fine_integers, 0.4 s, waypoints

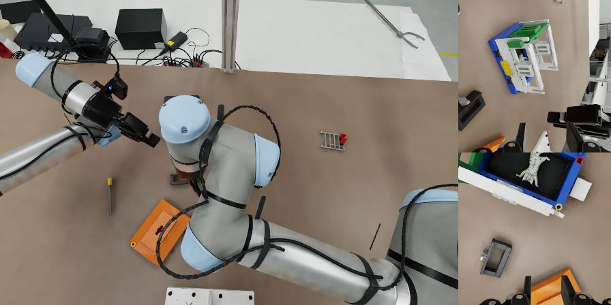R 399 60 164, -9 6 -99, -85 -52 4, 33. L 502 179 212, -31 -81 -50, -18 -47 86, 44. Camera 255 -28 725, 40 -1 -92, 4 -100 3
39904,6045,16442,-27233,15311,1701,3332,50174,17920,21207,20712,-3804,-2186,4406

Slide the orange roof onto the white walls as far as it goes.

30622,14887,10862,-29137,9688,3383,3319,50174,17923,21205,20715,-3798,-2188,4403
